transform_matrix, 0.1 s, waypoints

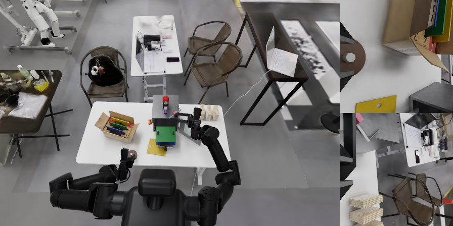R 604 -188 284, 83 4 -55, 0 -100 -6, 27. L 366 245 76, 76 0 -65, 0 -100 0, 40. Camera -106 -48 1380, 56 2 -83, 6 -100 2
right matrix: 0.552 0.003 0.834 0.604 -0.050 -0.998 0.036 -0.188 0.832 -0.061 -0.551 0.284; gripper: 0.027
left matrix: 0.652 0.002 0.759 0.366 0.002 -1.000 0.001 0.245 0.759 0.001 -0.652 0.076; gripper: 0.040

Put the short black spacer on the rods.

right matrix: 0.562 -0.013 0.827 0.584 -0.077 -0.996 0.037 -0.147 0.823 -0.085 -0.561 0.279; gripper: 0.000
left matrix: 0.656 0.002 0.754 0.365 0.005 -1.000 -0.002 0.245 0.754 0.006 -0.656 0.075
